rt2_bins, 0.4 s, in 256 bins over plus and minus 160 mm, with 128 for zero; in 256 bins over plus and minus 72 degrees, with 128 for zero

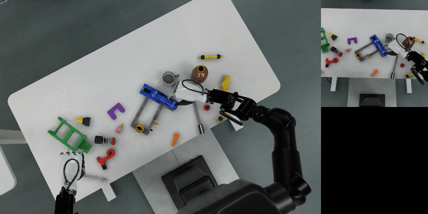R 462 -79 61, -19 83 -53, 85 41 34, 30, tips -67 132 180, -67 177 195, -65 125 143, -84 131 131, -103 137 120. L 417 346 255, 3 -37 -93, 92 -35 17, 0, tips 39 123 193, 42 158 206, 45 124 155, 66 127 146, 87 134 139. Camera 343 54 1395, 9 -5 -99, -48 -88 0

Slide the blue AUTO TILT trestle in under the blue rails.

0 131 130 128 128 128 128 153 128 128 128 128 128 128 128 128 128 128 128 128 128 128 128 128 128 128 128 128 128 255 128 128 128 128 128 128 128 128 128 128 128 128 128 128 128
